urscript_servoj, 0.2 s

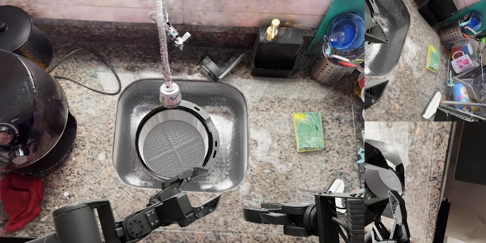R joints 12 -93 -11 -151 23 -31 45, 223 -95 192, 14 52 -84, -22 85 49, 48. L joints -5 59 -40 -157 38 49 9, 285 -7 121, 48 -72 -51, -87 -46 -16, 62. Camera 153 54 999, 31 2 -95, 5 -100 0
servoj([0.2149, -1.6225, -0.1895, -2.6398, 0.3970, -0.5373, 0.7881]) # right
rq_move(141) # right
servoj([-0.0913, 1.0214, -0.6959, -2.7345, 0.6634, 0.8527, 0.1549]) # left
rq_move(108) # left

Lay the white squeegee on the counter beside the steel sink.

servoj([0.2508, -1.7701, -0.1855, -2.6557, 0.5143, -0.6174, 0.8067]) # right
rq_move(144) # right
